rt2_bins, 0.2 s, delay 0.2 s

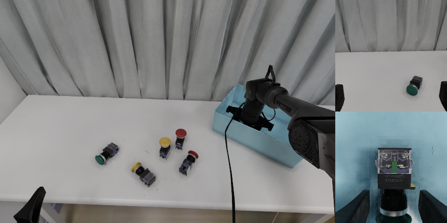R 526 -311 32, 21 -14 -97, -59 -81 -1, 51. L 183 283 198, 99 -4 -13, -4 -100 1, 101. Camera 10 -5 567, 75 -1 -66, 0 -100 2

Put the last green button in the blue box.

0 125 131 152 128 123 134 123 128 128 128 128 128 128 0
